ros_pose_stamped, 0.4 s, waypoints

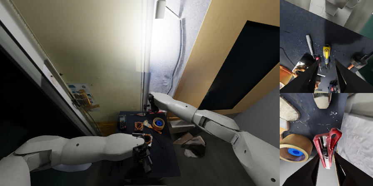R 671 -96 71, 3 -22 -98, 100 -2 3, 40. L 301 59 75, 0 1 -100, -40 92 1, 44. Base. Camera 155 60 751, 76 0 -65, 0 -100 0
right_pose: {position: {x: 0.6713, y: -0.0959, z: 0.0706}, orientation: {x: 0.711, y: 0.695, z: -0.068, w: 0.088}}
right_gripper: {position: 0.0404}
left_pose: {position: {x: 0.3012, y: 0.0590, z: 0.0746}, orientation: {x: 0.203, y: -0.979, z: -0.005, w: 0.000}}
left_gripper: {position: 0.0441}
base: {forward: 0.0000, left: 0.0000, turn_left: 0.000}

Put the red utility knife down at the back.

right_pose: {position: {x: 0.6825, y: -0.0947, z: 0.0581}, orientation: {x: 0.712, y: 0.693, z: -0.064, w: 0.089}}
right_gripper: {position: 0.0000}
left_pose: {position: {x: 0.3145, y: 0.0610, z: 0.0590}, orientation: {x: 0.208, y: -0.978, z: -0.001, w: -0.007}}
left_gripper: {position: 0.0506}
